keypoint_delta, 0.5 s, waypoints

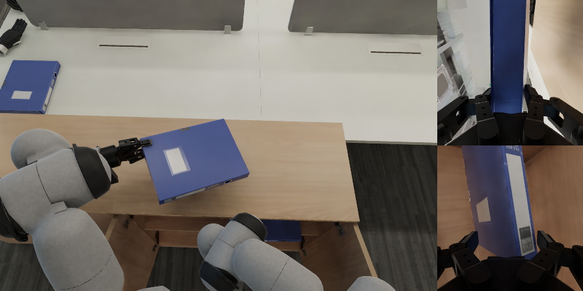R 110 1454 276, 23 57 79, -14 82 -55, 85. L -241 933 482, 95 0 32, 0 100 0, 40. Camera 1504, 0 89 46, 100 0 0

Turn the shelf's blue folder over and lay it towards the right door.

R500491522493503501494501498 L500500500500460500500540500
